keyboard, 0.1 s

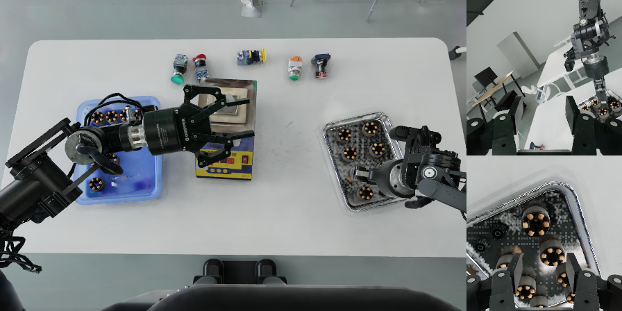R 301 796 173, -3 98 21, -98 -7 18, 50. L 8 538 223, 98 2 18, 14 55 -82, 52. Camera 859, -2 96 28, 100 3 0

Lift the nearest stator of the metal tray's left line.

R> d1 f2 s4 q1 x1 L> d5 r1 s3 e1 x1
